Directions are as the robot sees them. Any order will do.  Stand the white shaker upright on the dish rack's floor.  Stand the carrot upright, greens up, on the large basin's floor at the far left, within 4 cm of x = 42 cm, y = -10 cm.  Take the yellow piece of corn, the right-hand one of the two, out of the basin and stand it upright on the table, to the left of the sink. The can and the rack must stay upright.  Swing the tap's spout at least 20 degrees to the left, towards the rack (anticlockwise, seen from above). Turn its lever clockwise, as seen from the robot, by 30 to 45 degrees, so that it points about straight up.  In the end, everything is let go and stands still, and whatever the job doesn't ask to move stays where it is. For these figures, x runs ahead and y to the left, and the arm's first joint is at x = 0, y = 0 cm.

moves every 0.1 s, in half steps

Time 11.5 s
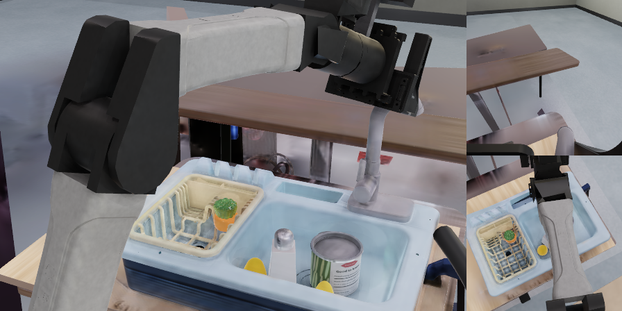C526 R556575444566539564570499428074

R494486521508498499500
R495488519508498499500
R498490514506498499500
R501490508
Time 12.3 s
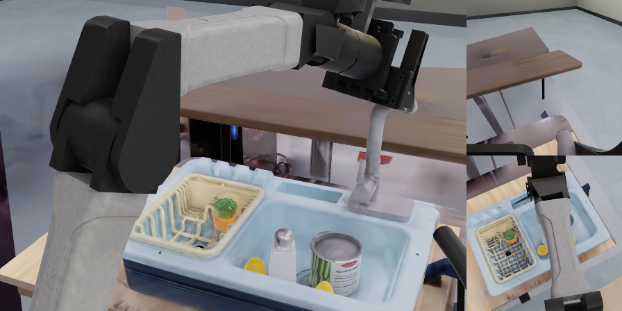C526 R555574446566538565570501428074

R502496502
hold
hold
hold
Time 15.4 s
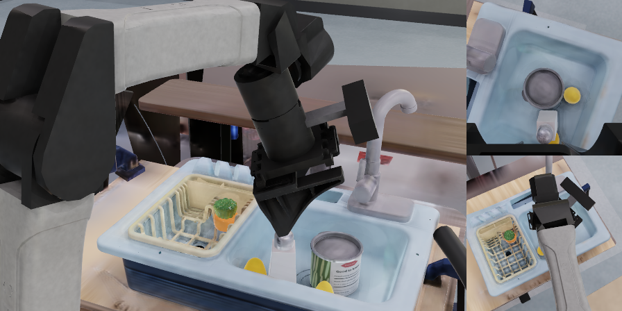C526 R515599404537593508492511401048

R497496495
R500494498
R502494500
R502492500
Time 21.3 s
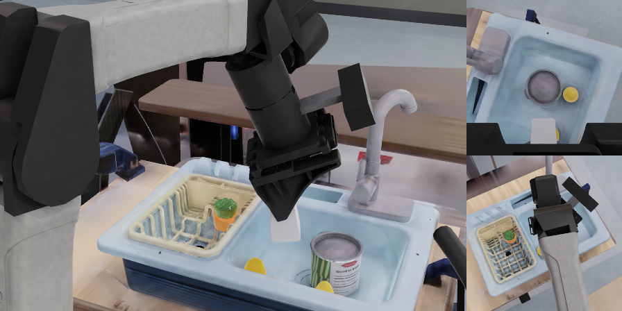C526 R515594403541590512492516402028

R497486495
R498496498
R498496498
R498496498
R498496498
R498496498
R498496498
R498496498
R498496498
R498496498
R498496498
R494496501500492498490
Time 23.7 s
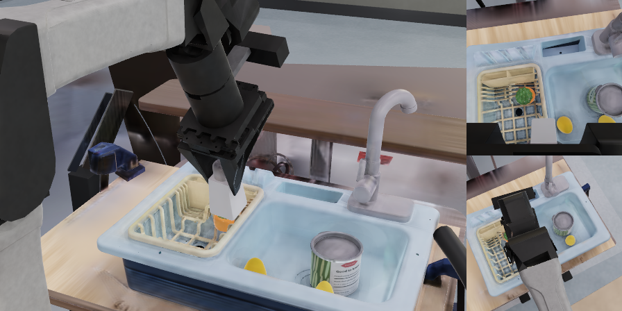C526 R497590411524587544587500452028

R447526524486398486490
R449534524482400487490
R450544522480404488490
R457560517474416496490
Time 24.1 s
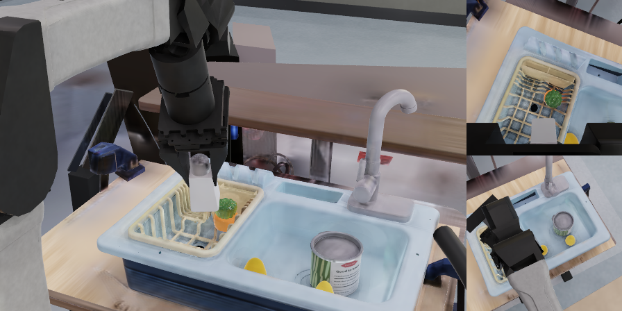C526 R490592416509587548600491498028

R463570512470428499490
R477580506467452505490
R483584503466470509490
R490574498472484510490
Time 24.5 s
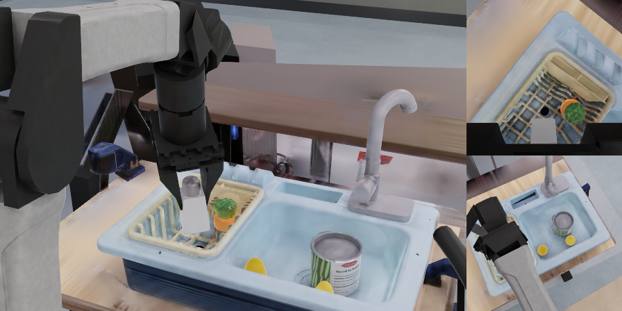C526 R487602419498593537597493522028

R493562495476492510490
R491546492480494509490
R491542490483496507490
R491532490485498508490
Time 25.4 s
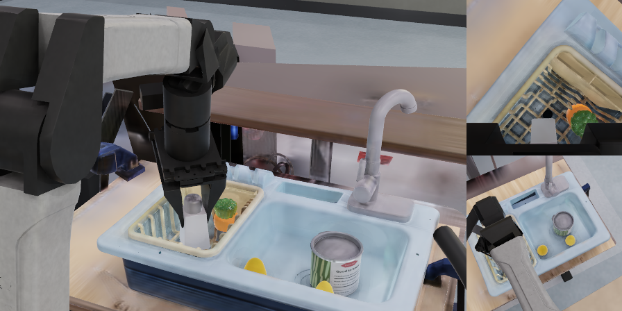C526 R487609419494595531597497525028

R491518490489500504490
R493512493491500505490
R495504495
hold
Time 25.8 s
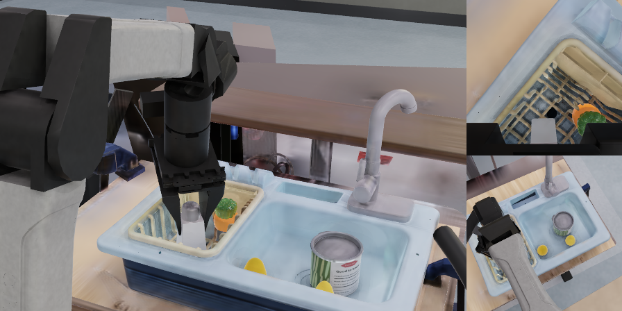C526 R486611418493596526597500526028

hold
hold
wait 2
R502498502502500500533
R502498502502500500533
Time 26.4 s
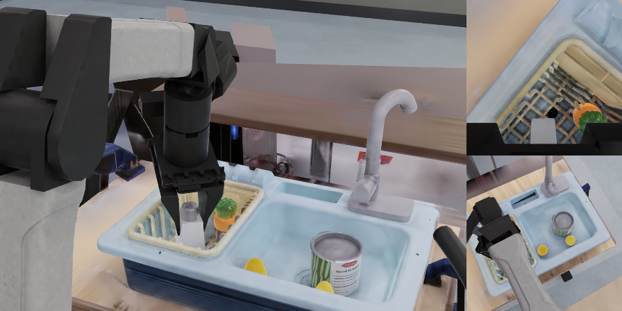C526 R486611418492596526597501526039

R502498502502500498530
R502500502502500498509
hold
hold
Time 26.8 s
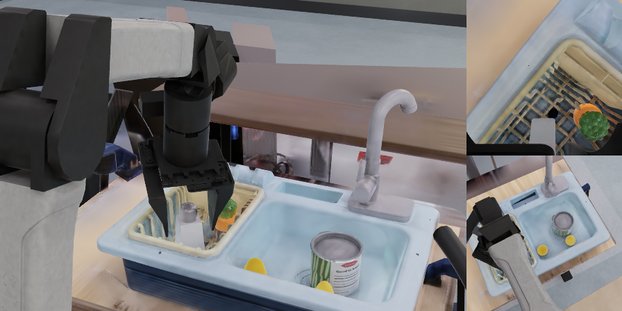C526 R486611418492596526597501526059

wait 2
R502488500505500497500
R500474498509500495500
R501442496520500491500
R499410492529498487500
R505396497533488485500
R510400500531480485500
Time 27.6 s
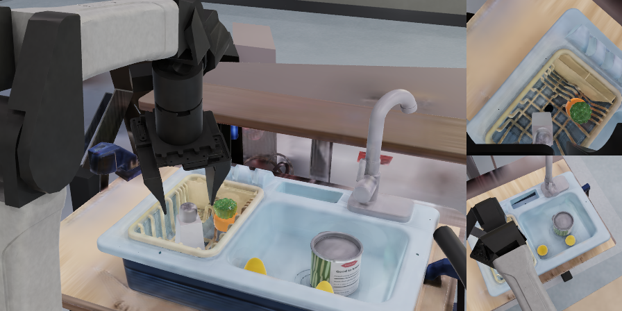C526 R486599418496592538596492527059

R524434516516458487486
R535462524504440487486
R544496528490426488500
R550530529479420490500
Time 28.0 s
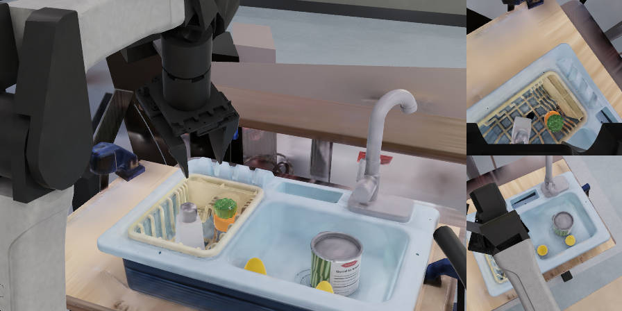C526 R491590426493590544585482550046

R539548519472426495500
R531546511474432498500
R517530497480448499500
R512516492484460499500
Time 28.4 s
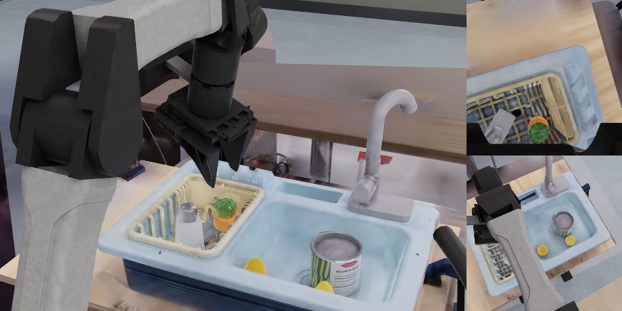C526 R496597431485594532565486574045

R505510485488476502500
R505508485491486503500
R503512482491492505500
R503512484491496505500
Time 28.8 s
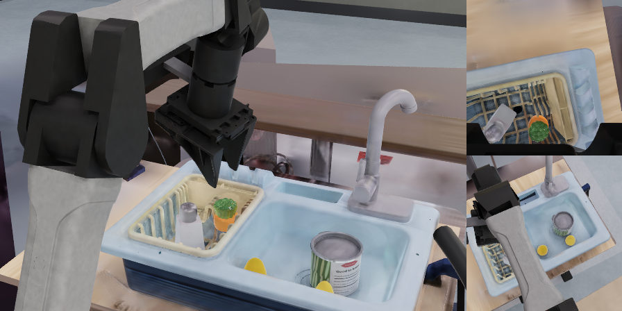C526 R496597431483594529560486579045

R504510487493498505500
R504510488493498503500
R504508490495498503500
R503506494
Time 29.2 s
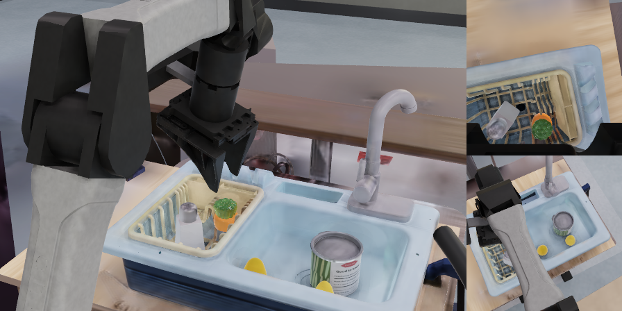C526 R497598429481595526559489580045

hold
hold
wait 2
R500508502498502500500
R502518502496502501500
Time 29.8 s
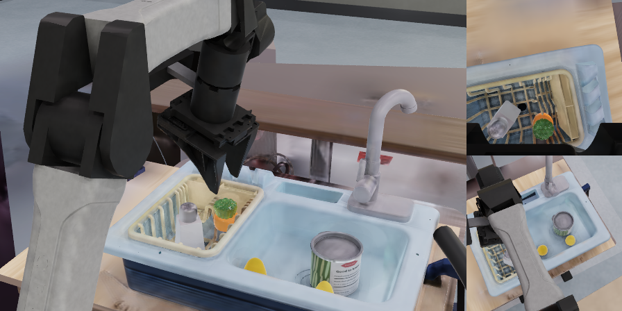C526 R497598429481595525559490580045

R504538503489502504500
R503554505485502506500
R501554504485502506500
R502546500487502504500
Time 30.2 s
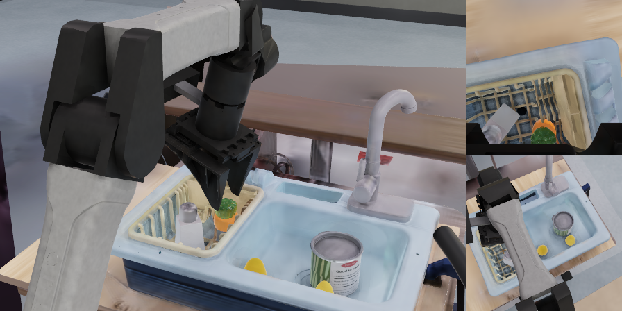C526 R497606430477596519559498581045

R500528500491502503500
R500520500
R500512500
R500508498
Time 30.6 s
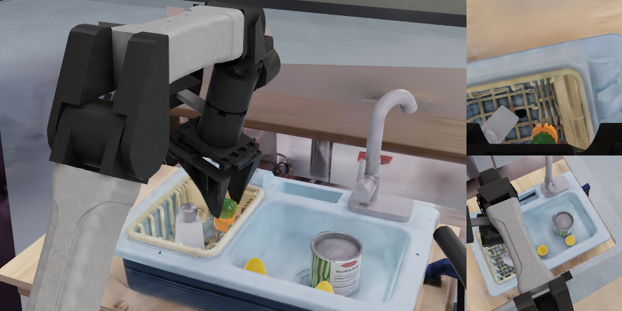C526 R497609430476596516559501581045

R500506498
R500506498
R500506498
R500506498
R500506498
R500506500
R500506500
R500506500
R502504500
hold
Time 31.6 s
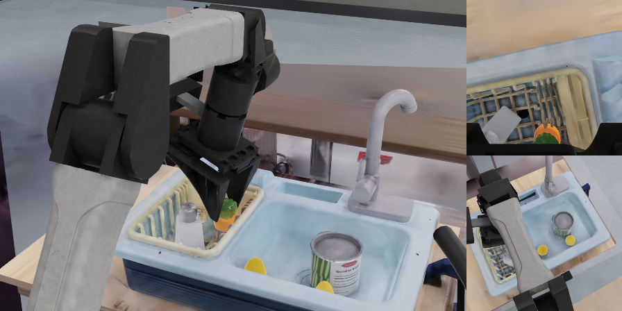C526 R497610429476596515559503581045

R503498505
R503498505
R503498505500500498460
R504498503500500498460
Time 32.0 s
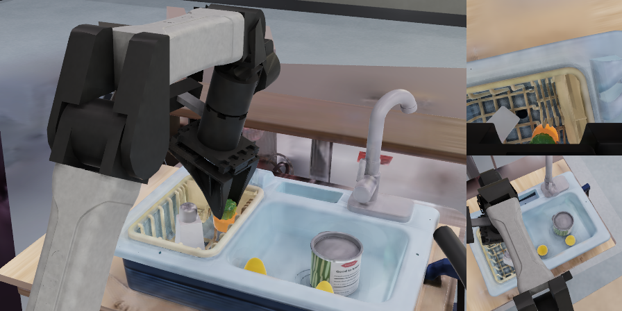C526 R497610429476596515560502580029

R502498502500500500470
R504498503500498500474
R504498503500498500474
R502498502500498498474
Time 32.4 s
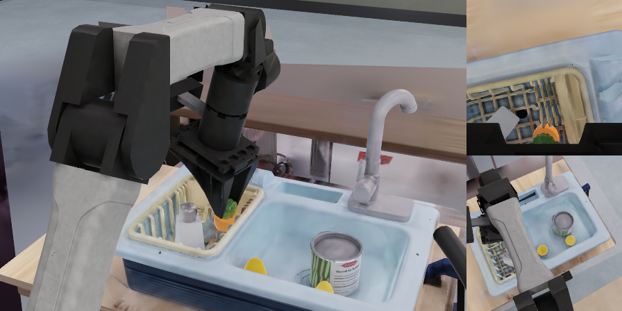C526 R497610429476596515560502580027

R500490502502498498490
R500484500505498497490
R500462498511498496490
R499440496515498492490
R497412493524498490490
R495386491531498485490
R495398491527498486490
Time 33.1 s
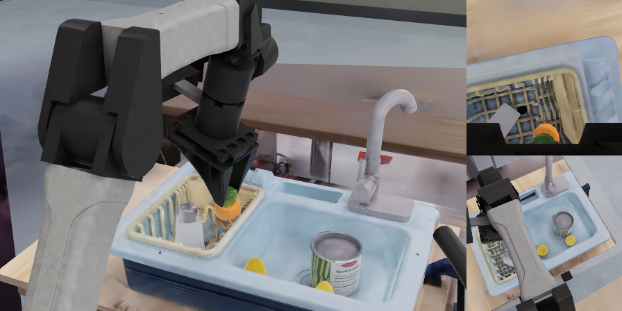C526 R497603429480595522560495580027

R495424493520498491490
R497458495511498496490
R499476496507498497490
R497476495507498497490
R497476495507498497490
R497478495507498497490
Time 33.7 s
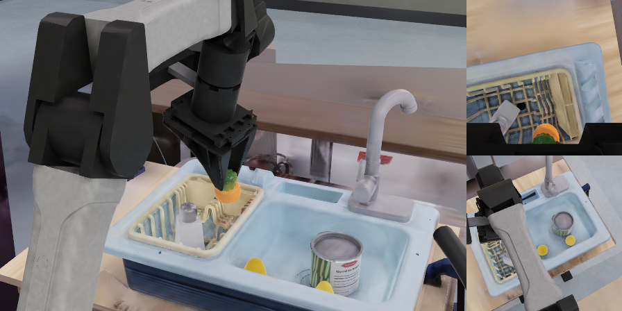C526 R497598429482595526560490580027

R497478495506498499490
R496484497
R496494497
hold
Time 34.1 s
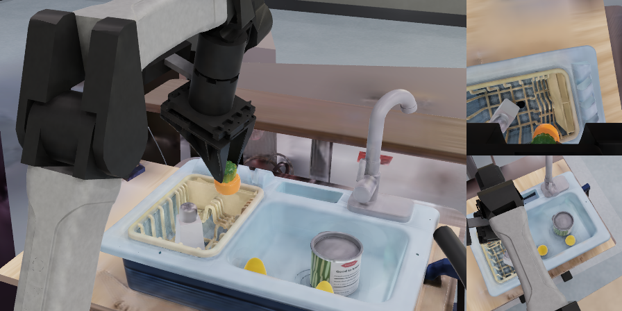C526 R497595428483594529559486580027

R496506499
R496506499
R496506499
R496506499
R496504499
R498504500
R498504500
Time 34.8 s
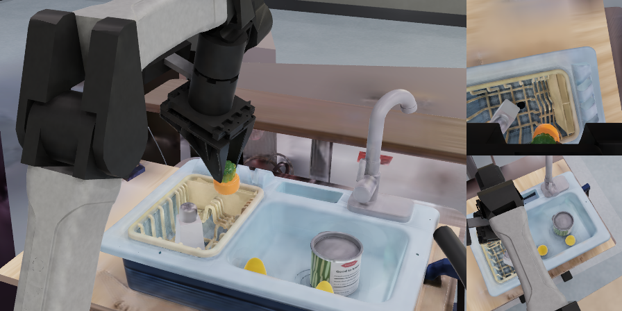C526 R497595429482594529559486580027

R498504498
R500504498
R500504498
R513504492498506500490
R529502487500512500490
R568506471502528500490
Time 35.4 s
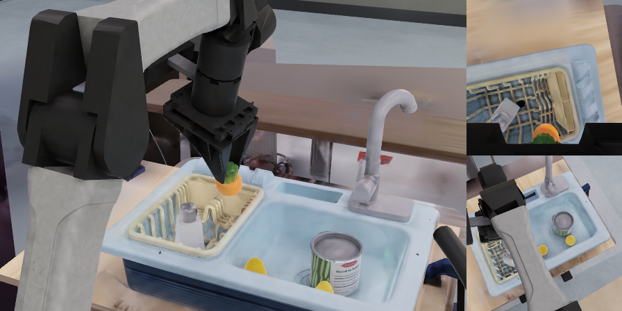C526 R499595427483594529561487579027

R602510458504542501490
R616532461500548502490
R614552472497548504490
R576580494488532508490
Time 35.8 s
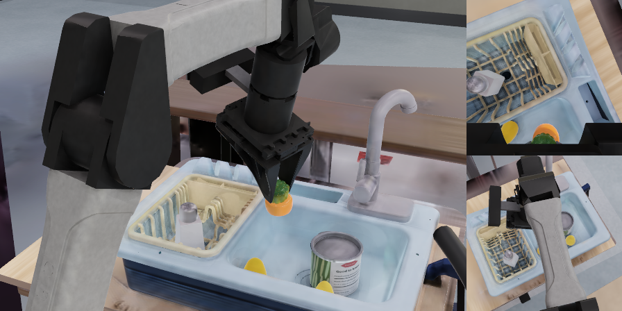C526 R516598418488594531577489562027

R545606510482518513490
R521598520484508511490
R513572518489506506490
R511544516494506501490
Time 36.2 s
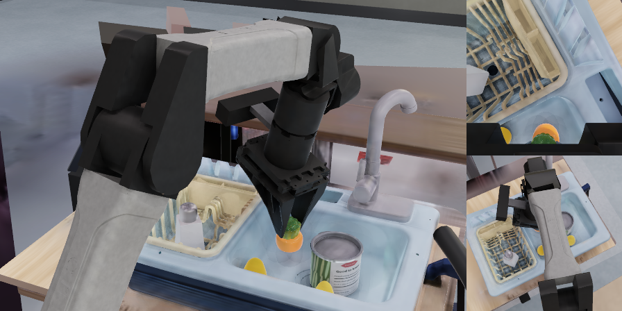C526 R518611418482595524580500560027

R510538512494504501490
R508536512494504501490
R508532512
R508524512
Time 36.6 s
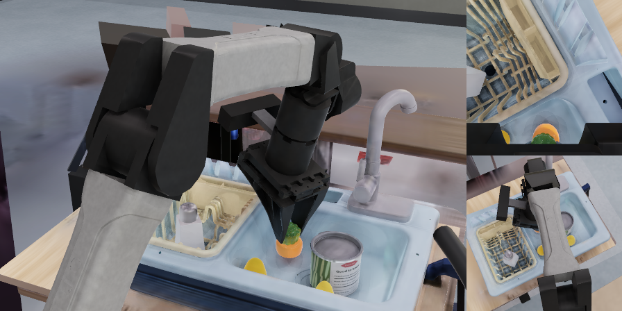C526 R518613418481596522580502559027

R508520512
R508520512
R508516512
R507510509
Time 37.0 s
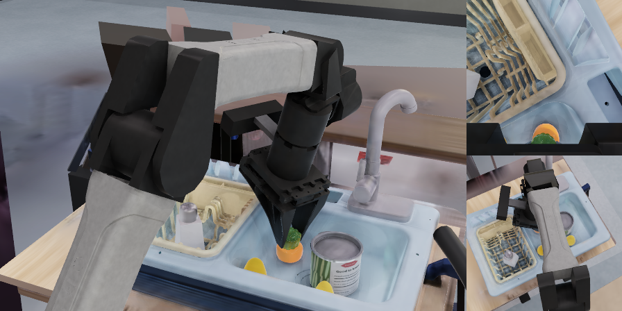C526 R519616419480596521581504558027

R507500507
R507500505
R507500505
R505500505
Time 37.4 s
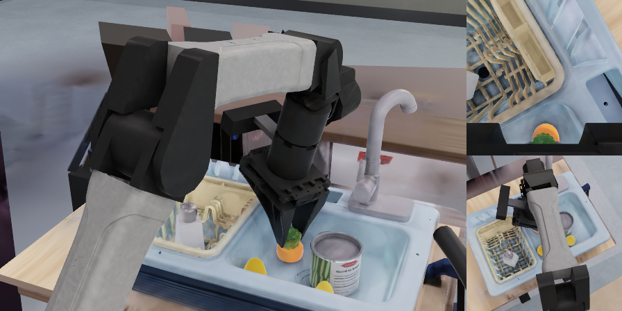C526 R519616419481596521582503558027

R505500505
R504500503
hold
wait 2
R502500500502500500533
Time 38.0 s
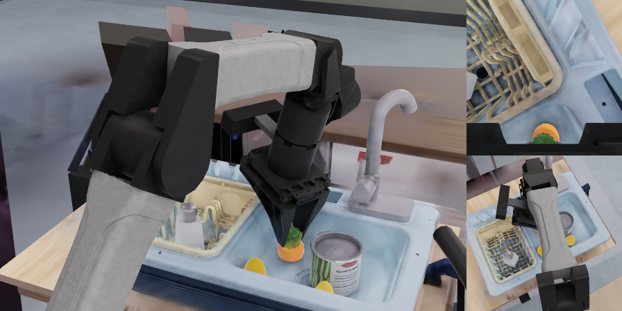C526 R519616420482596521582503558027

R502500500502500500533
R502500500502500500530
R497500495500500502509
R495500493
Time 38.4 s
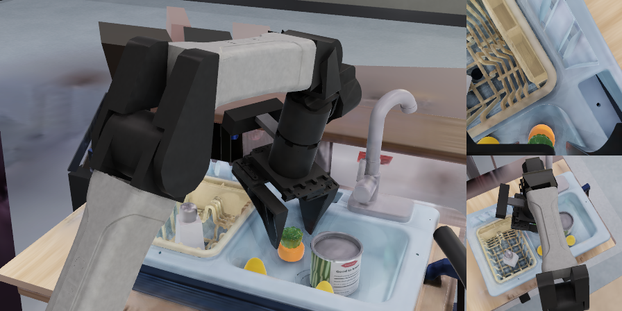C526 R520615421483596523582501558059

R493500491
R493500491
R493500493
R493488493500498500500
R493474493502498498500
R497444491513512494500
R503414492526524490500
R513392494538546488516
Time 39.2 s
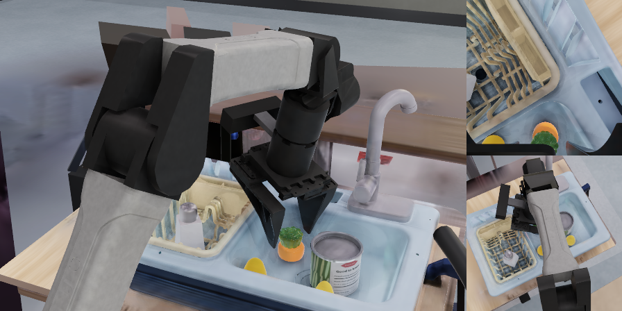C526 R520613419485595526584499554063

R530378503553566487516
R541388509559580490507
R542408515558586493500
R543422521557590497500
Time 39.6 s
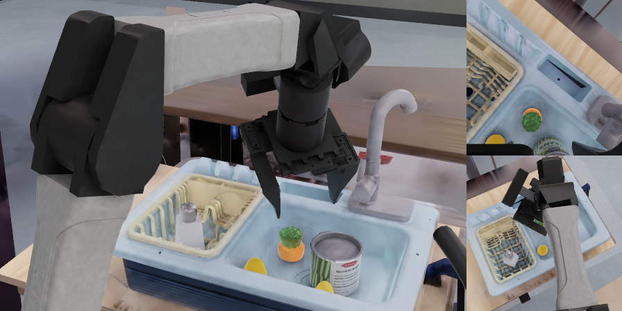C526 R524600417504588548597486518074

R545428524559590500500
R549422520559592498500
R557416514560596496500
R562414515560596494500
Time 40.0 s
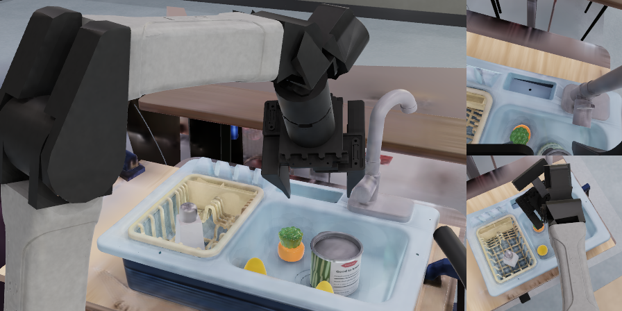C526 R529595419526576559596488474074

R564418515560594494500
R568434517554584493500
R568448519548574494500
R567468525537556494500
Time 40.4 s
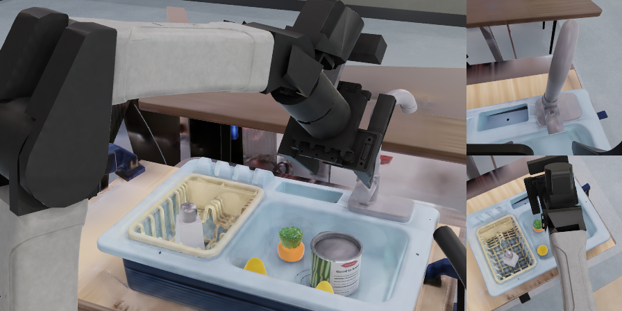C526 R538591421550564559579495438074

R565486533529540495500
R554504531521526495500
R542514527512516498500
R530498517511512496500
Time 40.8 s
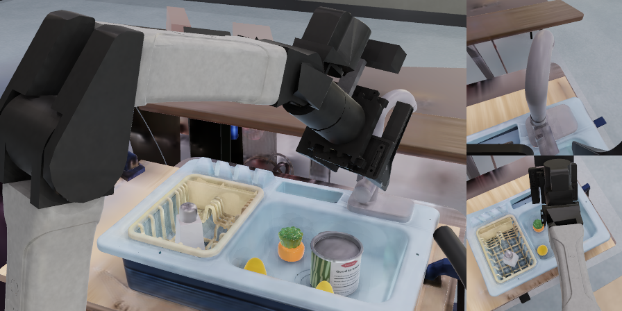C526 R544594425557560557571499430074

R520484512509508495500
R517478507509506495500
R513480506509506495500
R513480506507506495500
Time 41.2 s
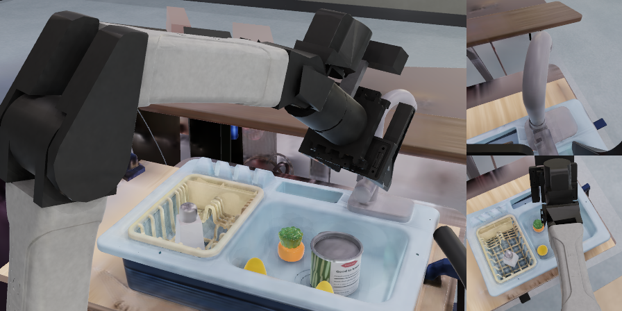C526 R545594425558559557570500429074

R513480506507506495500
R510484504507504497500
R508486503505502497500
R506488503
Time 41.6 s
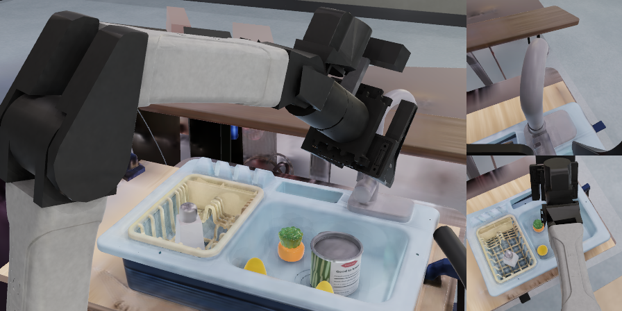C526 R545593426559557557569500428074

R504490501
R504492501
R502496498
hold
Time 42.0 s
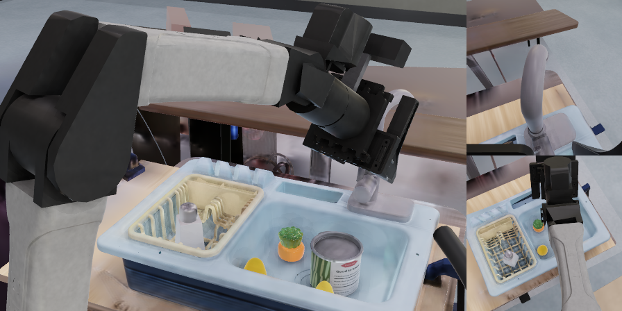C526 R546591426560556557569501427074

hold
hold
hold
hold
R498502500500500502460
